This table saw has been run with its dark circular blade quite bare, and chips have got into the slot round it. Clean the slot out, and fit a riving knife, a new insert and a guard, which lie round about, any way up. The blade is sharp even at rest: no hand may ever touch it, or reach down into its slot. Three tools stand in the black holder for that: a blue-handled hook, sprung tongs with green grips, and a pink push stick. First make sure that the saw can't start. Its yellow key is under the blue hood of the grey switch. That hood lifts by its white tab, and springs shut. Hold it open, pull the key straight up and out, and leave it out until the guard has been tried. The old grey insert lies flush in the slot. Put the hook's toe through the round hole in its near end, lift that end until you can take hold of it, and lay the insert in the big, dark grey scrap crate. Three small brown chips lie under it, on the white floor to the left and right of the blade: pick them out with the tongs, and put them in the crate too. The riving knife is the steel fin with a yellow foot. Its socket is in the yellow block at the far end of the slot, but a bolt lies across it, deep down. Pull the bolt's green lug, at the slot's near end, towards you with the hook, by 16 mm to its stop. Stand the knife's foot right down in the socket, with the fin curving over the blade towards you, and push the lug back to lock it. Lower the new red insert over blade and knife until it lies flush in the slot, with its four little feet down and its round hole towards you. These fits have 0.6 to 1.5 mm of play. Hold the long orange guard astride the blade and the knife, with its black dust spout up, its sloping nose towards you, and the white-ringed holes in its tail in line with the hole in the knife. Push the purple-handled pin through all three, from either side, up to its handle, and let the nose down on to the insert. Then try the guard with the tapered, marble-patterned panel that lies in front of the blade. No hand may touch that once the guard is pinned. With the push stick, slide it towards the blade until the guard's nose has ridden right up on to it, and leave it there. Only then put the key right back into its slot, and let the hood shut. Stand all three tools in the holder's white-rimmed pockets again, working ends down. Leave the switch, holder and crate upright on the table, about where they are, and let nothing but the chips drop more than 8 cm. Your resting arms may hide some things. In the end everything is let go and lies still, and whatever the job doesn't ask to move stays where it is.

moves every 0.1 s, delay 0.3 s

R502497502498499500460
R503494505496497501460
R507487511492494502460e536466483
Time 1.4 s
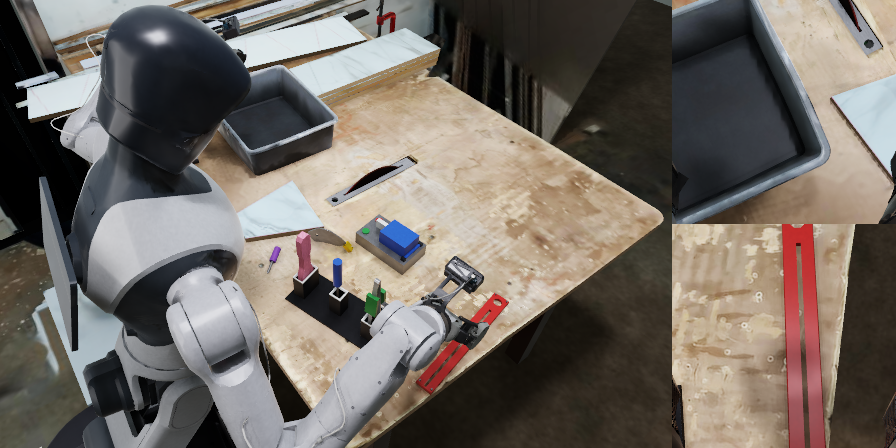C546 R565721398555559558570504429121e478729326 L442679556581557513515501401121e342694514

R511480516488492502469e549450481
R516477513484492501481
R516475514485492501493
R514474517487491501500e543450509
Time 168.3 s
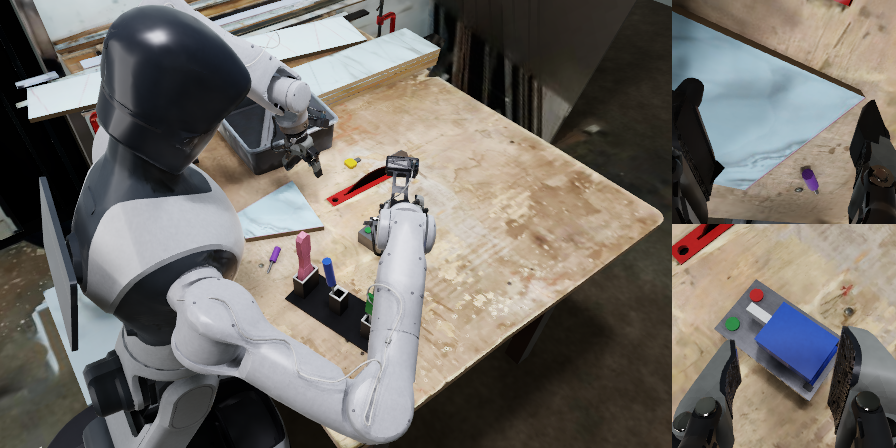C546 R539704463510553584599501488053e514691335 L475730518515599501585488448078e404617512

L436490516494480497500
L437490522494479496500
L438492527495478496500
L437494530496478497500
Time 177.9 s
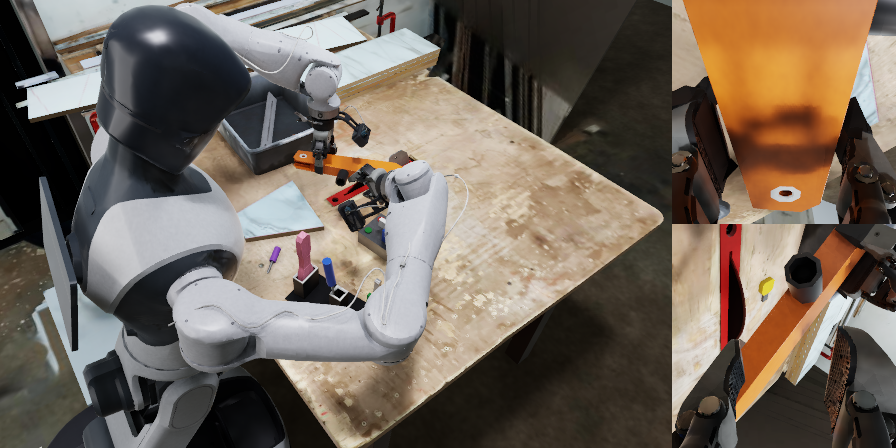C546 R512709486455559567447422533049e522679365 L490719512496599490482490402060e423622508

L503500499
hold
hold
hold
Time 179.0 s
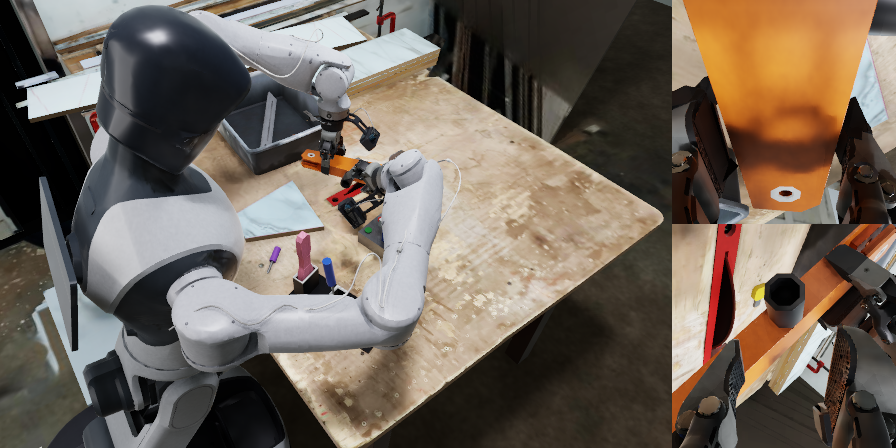C546 R510710490455562564440426529049e521677371 L494719512494599490475489404060e428625507

R494508507
R497506504
R498504504
R497504505
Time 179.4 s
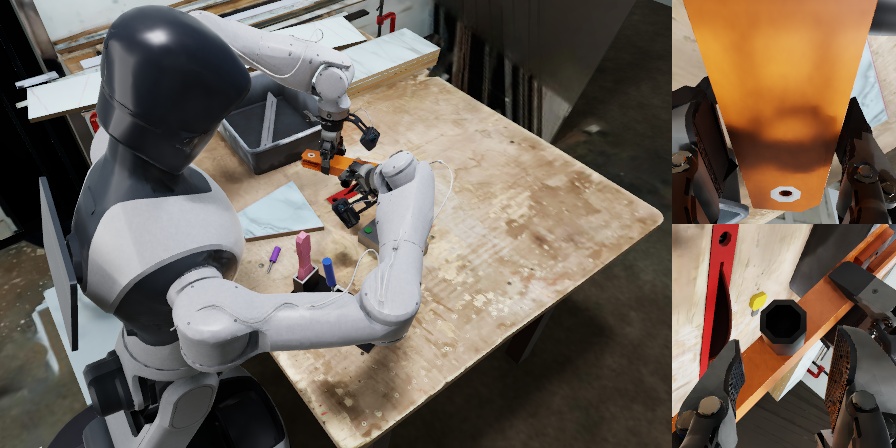C546 R507714493454562564440425529049e521679374 L494719512494599490475489404060e428625507

R496505505
R496505504
R497504504
R498504504
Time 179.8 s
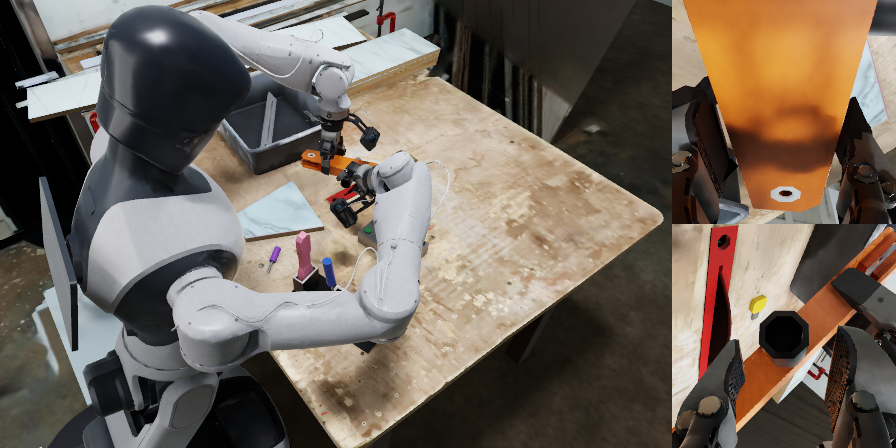C546 R506716495454562564440425529049e520680375 L494719512494599490475489404060e428625507

R499502503501500500460
R499501501501500500460
R499501500501500500466
R499500500501500500472
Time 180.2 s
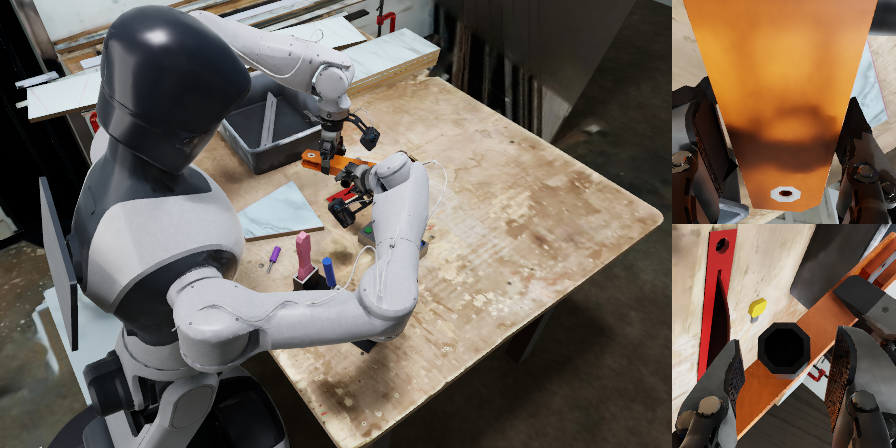C546 R505717496454562564440425529042e520681377 L494719512494599490475489404060e428625507

R499500500500500500472
R499500500500500500472
hold
hold
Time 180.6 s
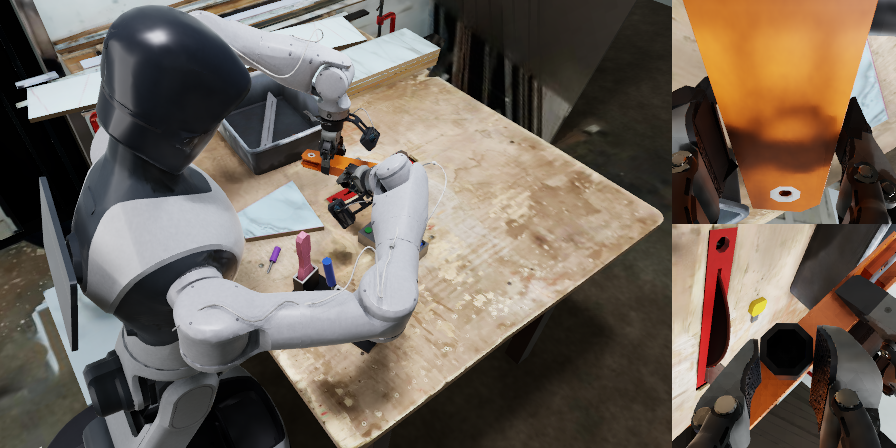C546 R505718497455561564440425529029e520681376 L494719512494599490475489404060e428625507

hold
hold
L500500500500500500516
L500500500500500500516
L500500500500500500513
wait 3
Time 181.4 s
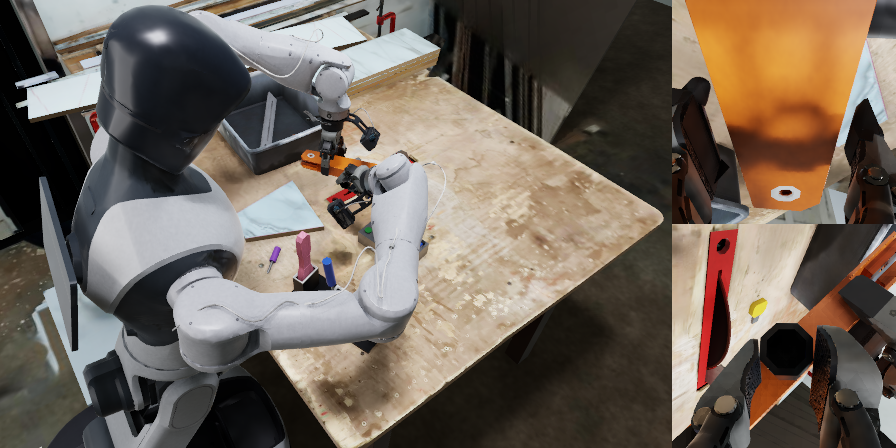C546 R505718496454562564440425529029e520681376 L494719512494599490475489404073e428625507

hold
L500493501
L501487501
L501475503
L500467504500498499500
L489467509501491498500
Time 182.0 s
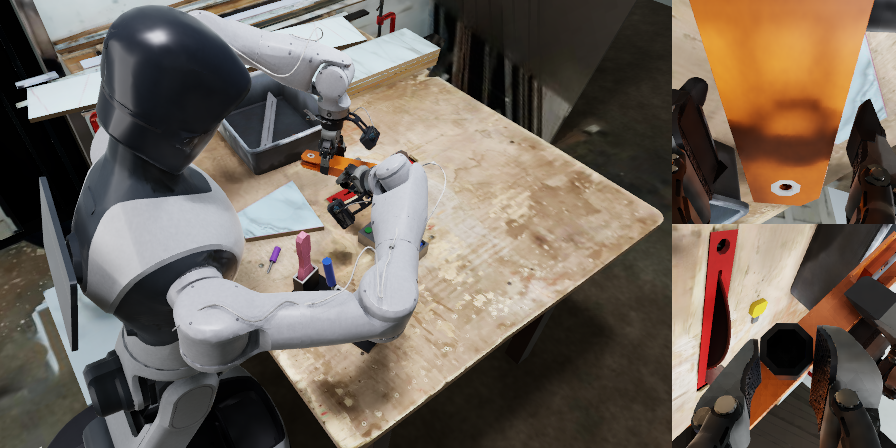C546 R504718496454562564440425529029e520681376 L494718512494599490475489404074e427624507

L477472512502486498500
L462476515502481498500
L456476515503477498500
L456483507503476499460e454476490
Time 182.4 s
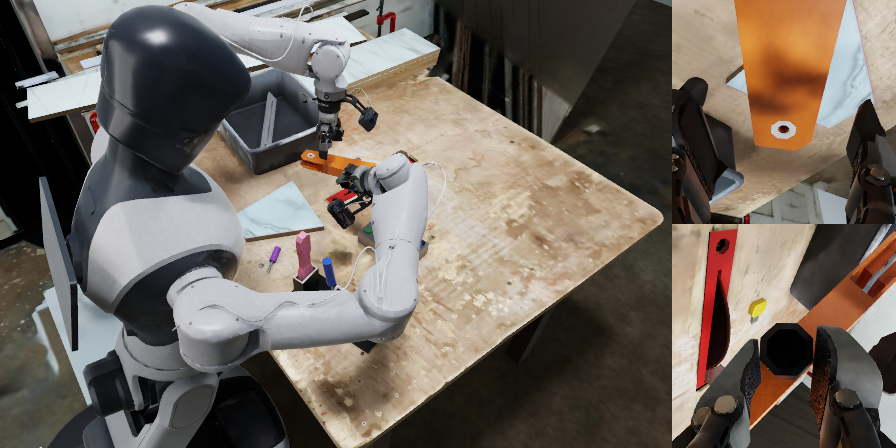C546 R504718496454561564440425529029e520681376 L491706515496600491483491402074e421619506

L460491497502477499460e460479486
R501495500500502502490 L464504485502478502471
R502491499500504504490 L470514474501479503490
R503481497499509509490 L473526459500479504500
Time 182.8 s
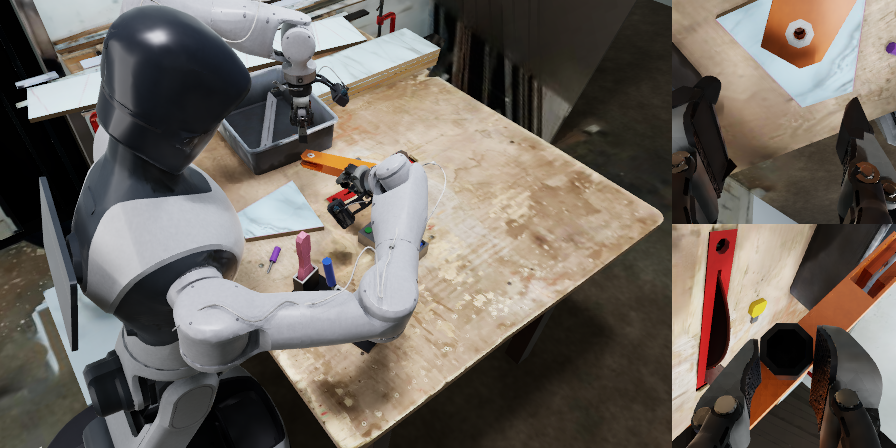C546 R504718496454561564440425529029e520681376 L475698518501600495517494402052e404611505

R504474495498513512490 L475532451500478505500
R505466494498516514490 L474536447500479506500
R506461493498519517490 L475536446500479506500e506501500
R506463495497519517490 L474536445499479506500e512502500
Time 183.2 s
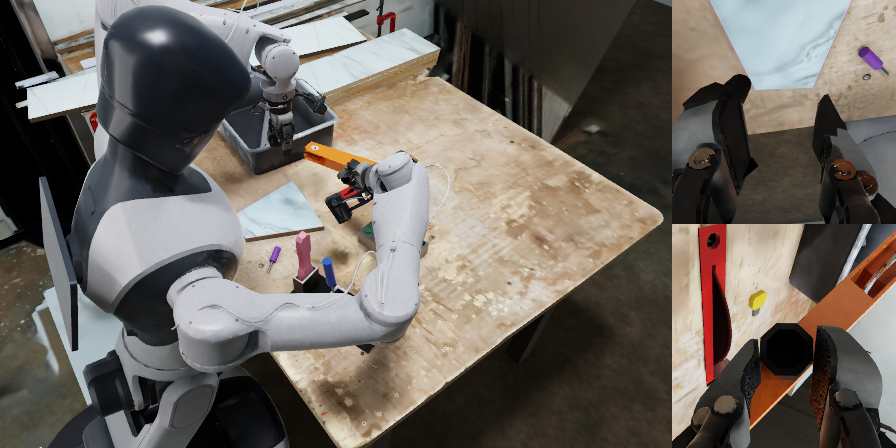C546 R506712496456558568450421536029e520682374 L464705506499600496550497413033e396606500

R507467496496517517490 L474537444499479506500
R507474500495516518490 L476536452500480507500
R508479503493516519490 L480534457499482506500
R507487507491515519490e500495510 L495534470498484503500e538503478
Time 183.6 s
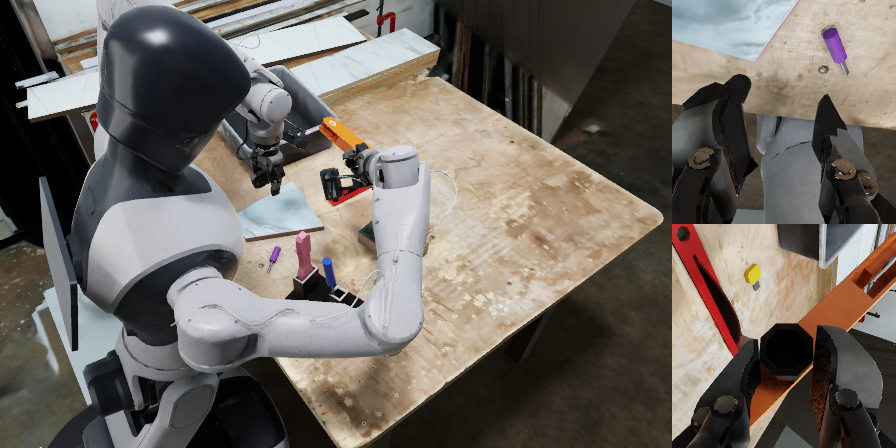C546 R509698495463552577483415549029e521683369 L456719484495600494577500436033e400605497

R508489510491514519490e502478508 L507536481497486501500e541510486
R513496511489513518490 L514532491497488500500
R515498512488513518490 L514526496497490500500
R514502514488513519490 L511518499498494500500
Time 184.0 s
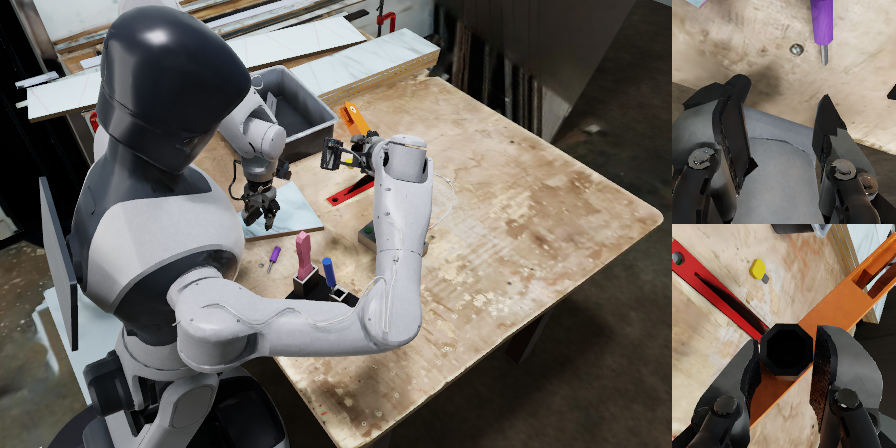C546 R512690497466551579520422559029e521683371 L453733468493599489591502459033e413606491

R513502514488512519490 L506512499499496501500
R512506514489513519490e496479518 L503506499
R513507514490515518490 L500502500
R514511512491517517490
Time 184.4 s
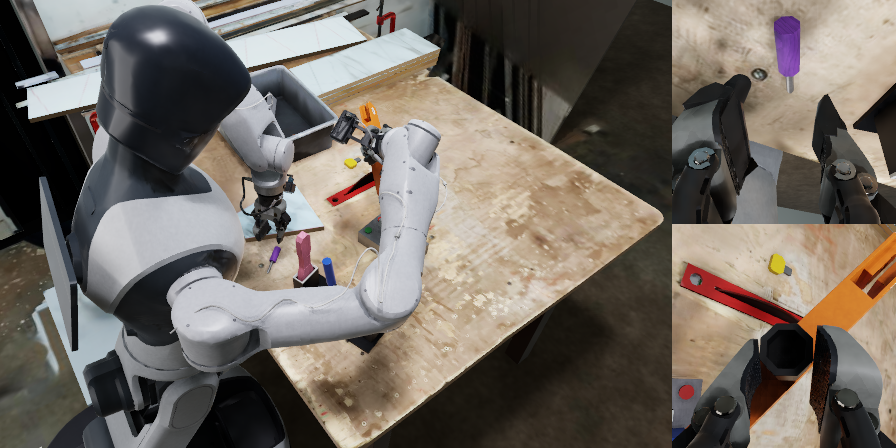C546 R518690501466554577552443563029e520675377 L458742466495599485595501470033e423611490

R512513511492518516490
R510516509494519515490
R509518509496520515490
R507522506496520514490
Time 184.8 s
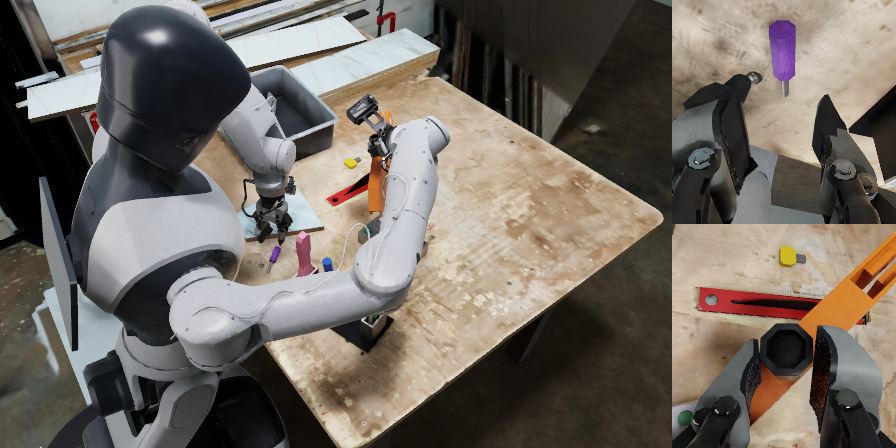C546 R524693507470556577579470553029e519670382 L459743466494599485596501471033e425612490

R507523505497521513490
R504519504498517511490
R502516503498513509490
R502509503499509506490
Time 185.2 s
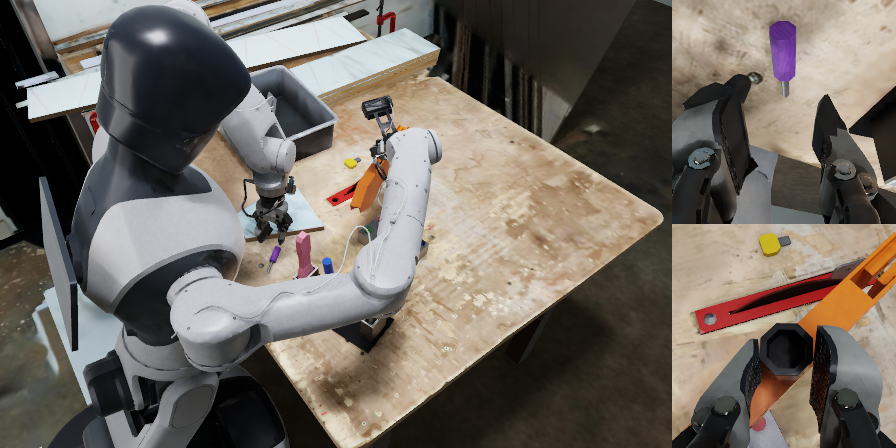C546 R529700511484556581596491526029e519673383 L459743466494599485596501471033e425612490

R499505502499505504490
R498502501
R497500501
R498499501
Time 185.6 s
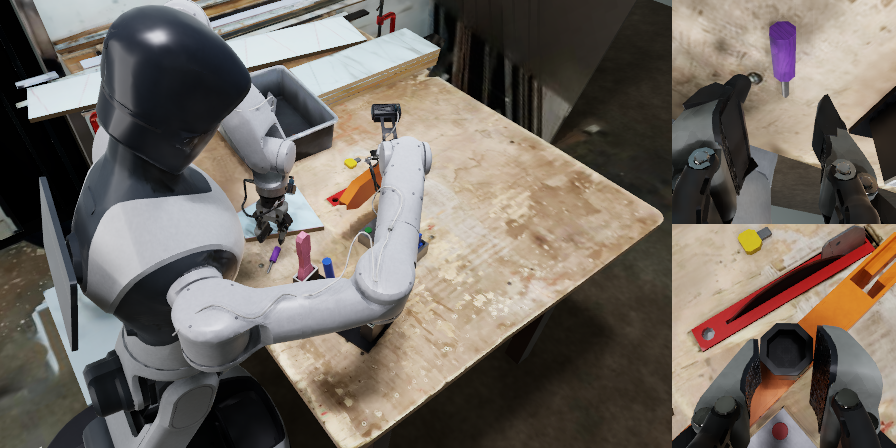C546 R532706512493557582600502507029e519676382 L459743466494599485596501471033e425612490

R498499501
R498499501
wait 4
L500512498
L499521497
L497522497500499500500
L499513498
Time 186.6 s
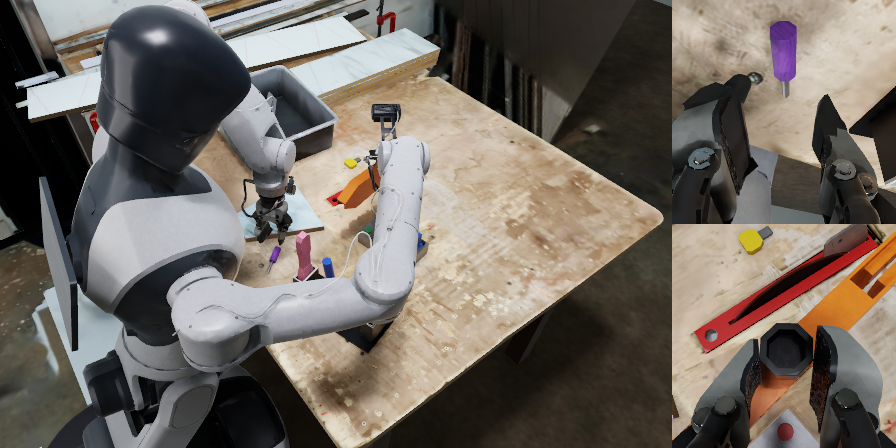C546 R531706512493557582600504506029e519677383 L459745466495599485596500471033e426613491

L498510498
L499511498
L499511499
L501506500
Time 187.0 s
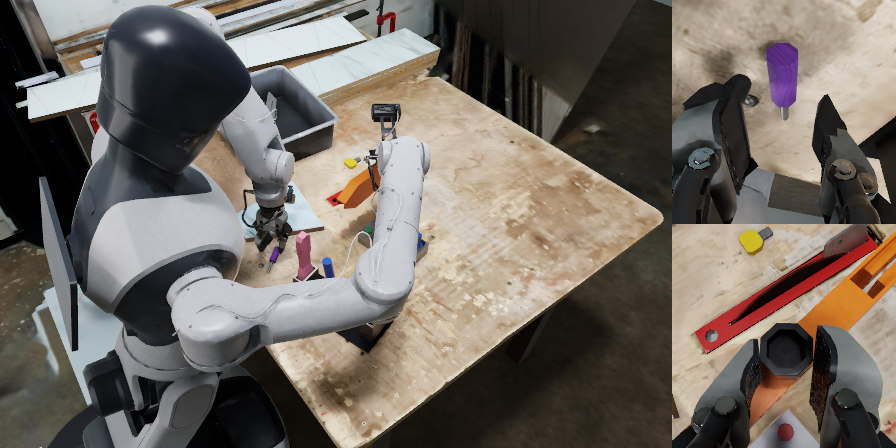C546 R531706512493557582600504506029e519677383 L458751464496599485596500472033e431617491

L501505500
L502505500
L501506499
L502505499
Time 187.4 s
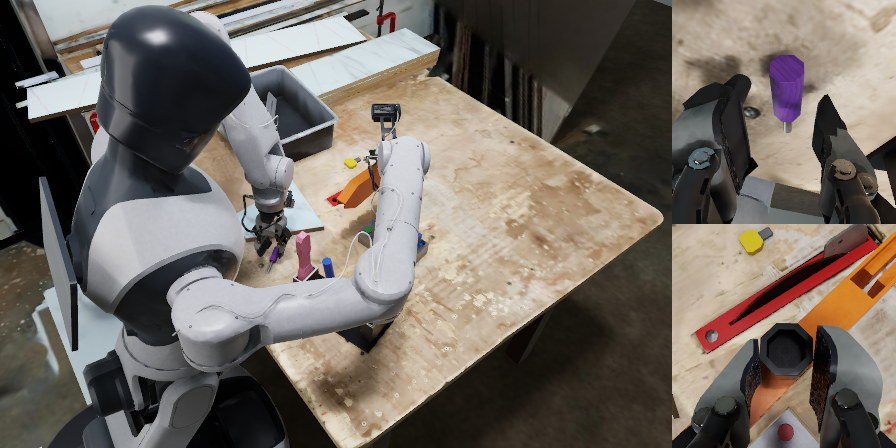C546 R531706512493557582600504506029e519677383 L458754464495599485596500472033e433619491

L501505499
L501505500
L501504500
L502501500500500500468
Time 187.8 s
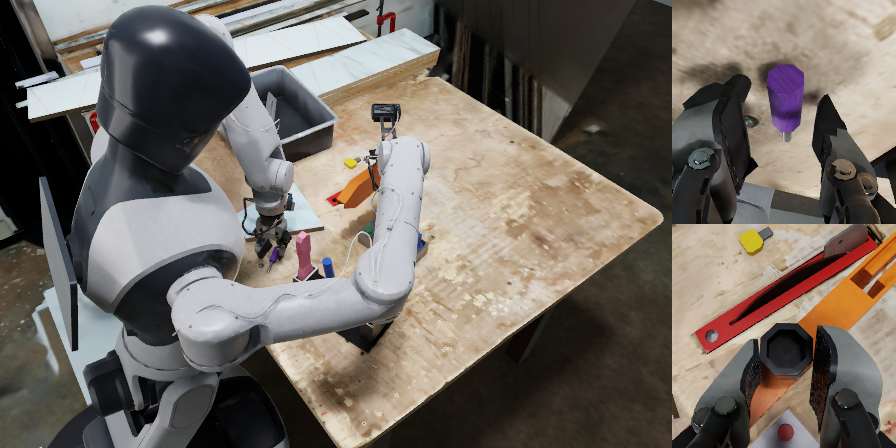C546 R531706512493557582600504506029e519677383 L458756464495599485596500472033e435620491

L502500501500500500468
L502500501500500500481
L501500500501500500484
L501500500501500500484
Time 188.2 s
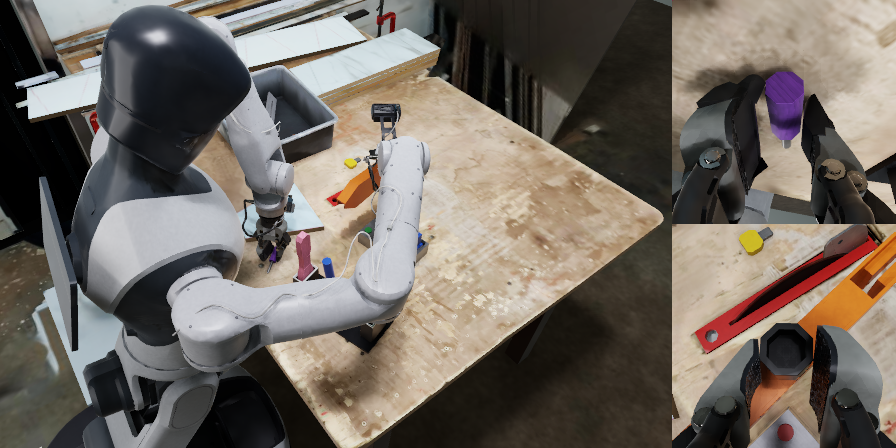C546 R531706512493557582600504506029e519677383 L458757463495599485596500473019e436621491

L501500500500501500484
hold
hold
hold
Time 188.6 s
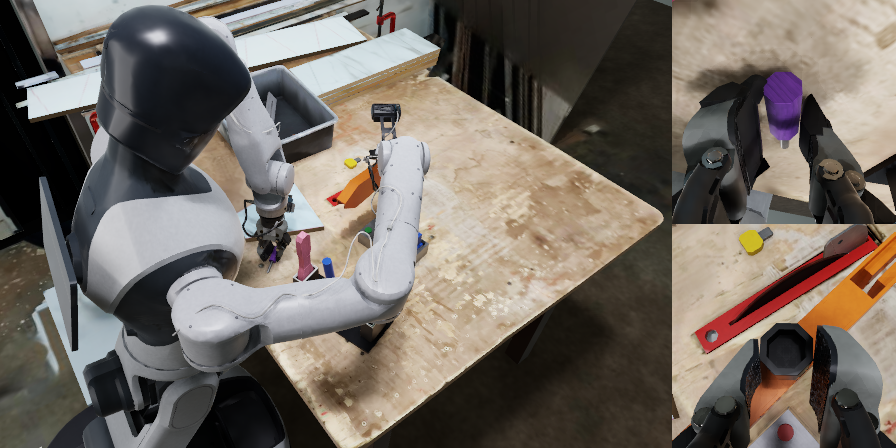C546 R531706512493557582600504506029e519676383 L458757463495599485596501473017e436621491

hold
Re501486497
Re501471497
R504501498e499463498
R505501497e498472498
R504501497
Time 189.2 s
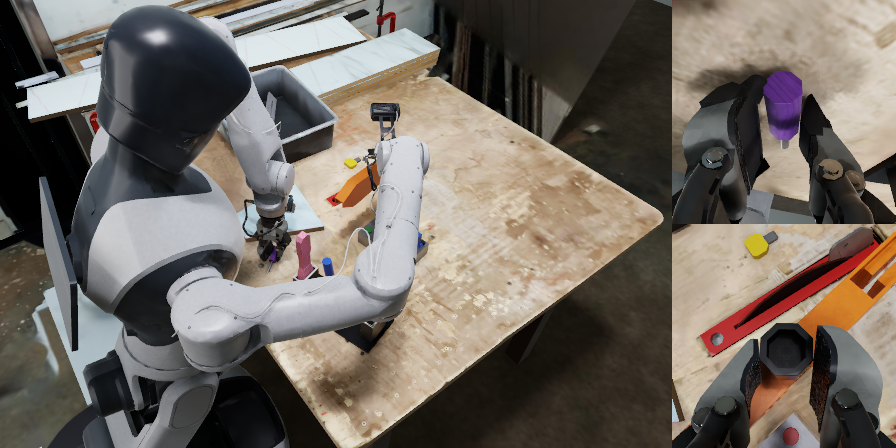C546 R530706513491556582600505507029e519673383 L458757463495599485596501472017e436621491

R501501499
hold
hold
hold
